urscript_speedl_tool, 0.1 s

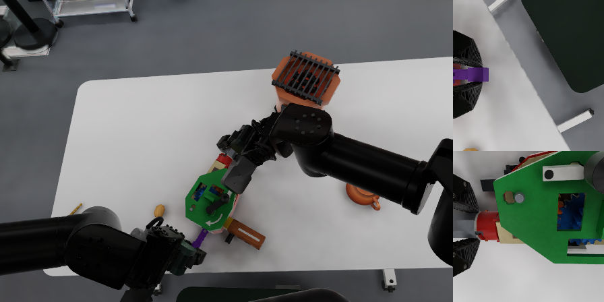R -66 827 379, -43 87 26, -74 -50 45, 33. L -151 816 129, 13 97 21, -85 0 52, 20. Camera 854, -8 90 42, 100 9 0

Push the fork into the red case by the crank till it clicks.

speedl(in_tool([0.000, 0.000, 0.000, 0.00, 0.00, 0.00]), a=5) # right
rq_move(255) # right
speedl(in_tool([0.000, -0.010, 0.007, 0.02, 0.03, 0.00]), a=5) # left
rq_move(255) # left
